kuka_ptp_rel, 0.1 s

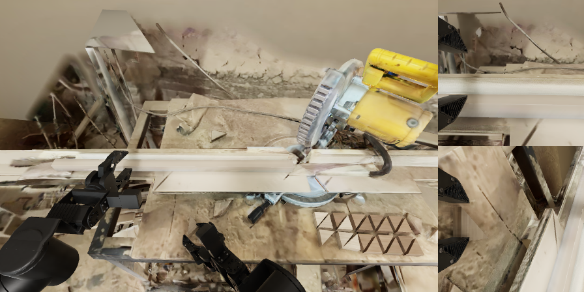R joints -18 -12 60 -119 -18 58 4, 302 228 30, 27 77 -57, 94 -34 -1, 49. L joints 59 37 39 -148 -38 36 -23, 354 503 186, 85 33 -40, -36 -18 -92, 61. Camera 131 48 749, 57 29 -77, 45 -89 0

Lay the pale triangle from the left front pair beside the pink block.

R: PTP_REL {A1 -0.01, A2 -0.17, A3 0.06, A4 -0.29, A5 -0.19, A6 -0.24, A7 -0.28}
R: GRIP(64.3)
L: GRIP(62.1)
